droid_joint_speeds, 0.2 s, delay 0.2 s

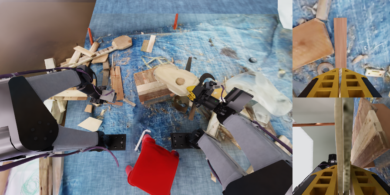R joints -35 63 17 -3 -78 42, 244 -202 186, 67 73 -15, -10 -11 -99, 11. L joints 13 97 51 -50 13 115, 242 250 56, -5 -23 -97, -98 19 0, 0. Camera 56 20 596, 34 -2 -94, -2 -100 1

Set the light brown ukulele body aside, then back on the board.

[0.10, -0.04, 0.16, 0.15, 0.39, 0.28, 1.00, -0.27, -0.10, -0.17, 0.21, -0.16, -0.31, 1.00]
